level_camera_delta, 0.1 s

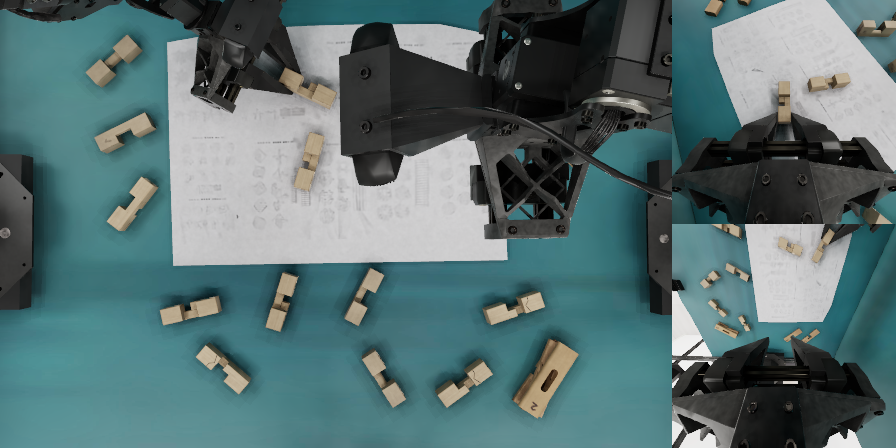R 123 435 74, 1 100 -1, -2 1 100, 36. L -60 680 194, 64 70 -31, -43 0 -90, 18. Camera 698, 0 100 2, 100 0 0

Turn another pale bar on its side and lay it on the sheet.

R500500500500500500499 L500500500500500500482
